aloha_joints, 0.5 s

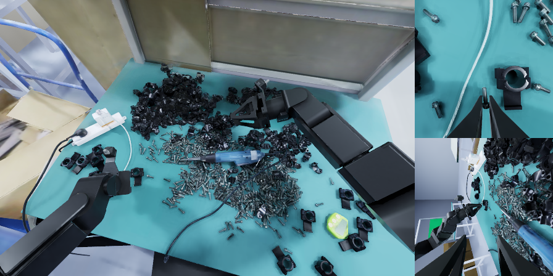R joints -27 25 36 -77 -101 0 68, 540 -61 181, -3 92 -39, 15 -38 -91, 38. L joints -10 -37 -29 103 38 36 -49, 396 299 29, 38 4 -92, 10 -99 0, 8. Torso joints 13. Base. Camera 218 25 629, 50 0 -87, 0 -100 0
[-0.175, -0.649, -0.499, 1.795, 0.664, 0.629, -0.857, 0.08, -0.463, 0.437, 0.626, -1.352, -1.756, 0.003, 1.185, 0.38, 0.013, 0.000, 0.000, 0.000]

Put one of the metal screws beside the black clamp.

[-0.175, -0.649, -0.497, 1.762, 0.674, 0.608, -0.829, 0.00, -0.463, 0.437, 0.626, -1.352, -1.756, 0.003, 1.185, 0.39, 0.013, 0.000, 0.000, 0.000]
